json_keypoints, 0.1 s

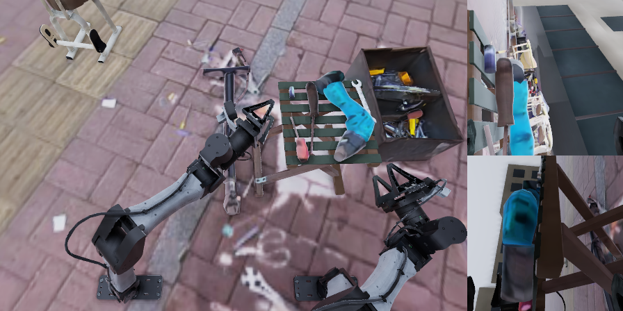R 277 -416 288, 92 39 1, 4 -9 -100, 97. L 429 -112 350, 69 -70 17, -14 10 98, 97. Camera 19 -25 992, 41 1 -91, 1 -100 -1
{"right": {"points": [166.5, -462.7, 286.6, 274.5, -411.3, 346.0, 279.7, -421.3, 229.2]}, "left": {"points": [346.2, -28.0, 329.1, 420.7, -106.2, 407.7, 437.3, -118.3, 292.0]}}

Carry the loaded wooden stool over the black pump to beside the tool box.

{"done": true}
